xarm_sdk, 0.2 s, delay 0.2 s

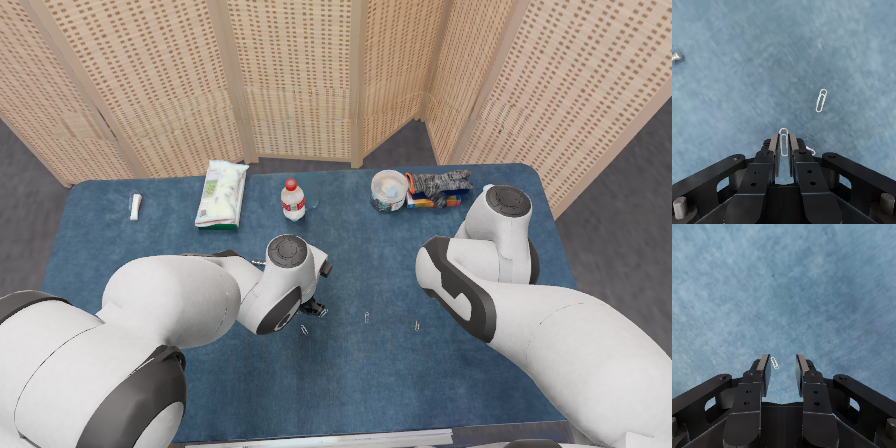R 389 -324 186, 0 0 -100, -57 -82 -1, 24. L 372 22 70, 3 0 -100, -51 -86 -1, 9. Camera 32 -46 1084, 49 -2 -87, -2 -100 1
right.set_servo_cartesian([388.9, -324.4, 186.2, -179.7, -0.1, -34.6])
right.set_gripper_position(239)
left.set_servo_cartesian([371.7, 21.5, 70.2, -179.4, -1.4, -30.5])
left.set_gripper_position(87)

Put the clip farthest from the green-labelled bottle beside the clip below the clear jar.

right.set_servo_cartesian([388.9, -324.4, 186.2, -179.6, -0.1, -34.6])
left.set_servo_cartesian([378.9, -48.1, 55.1, -180.1, -0.1, -39.1])
left.set_gripper_position(86)
